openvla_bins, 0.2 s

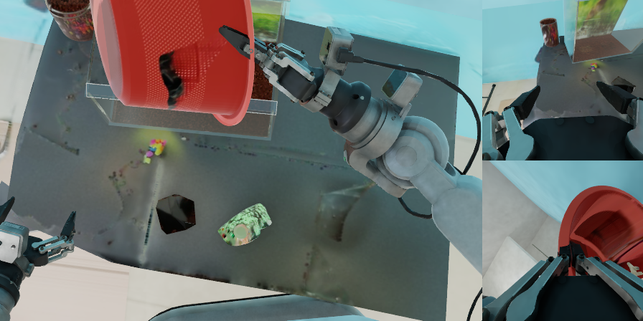R -17 -151 781, -84 -46 -30, -6 -47 88, 5. L -325 73 1108, 18 -65 74, 98 22 -4, 100. Camera 1226, 0 -18 -98

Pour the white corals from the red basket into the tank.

135 125 131 124 113 132 0 128 128 128 128 128 128 255
